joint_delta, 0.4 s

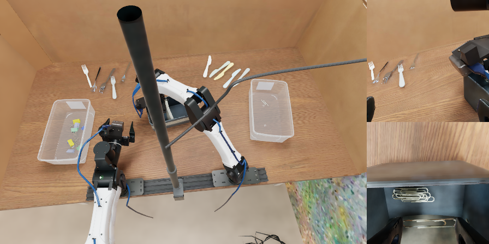R joints 43 132 116 -70 -3 -56, 344 70 82, 1 7 -100, 99 15 3, 49. L joints -4 1 2 -6 4 12, 242 219 182, 98 -14 -12, -17 -97 -19, 93. Camera -188 -23 965, 46 -2 -89, -9 -100 -2

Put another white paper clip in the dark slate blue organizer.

R510521464524513503496
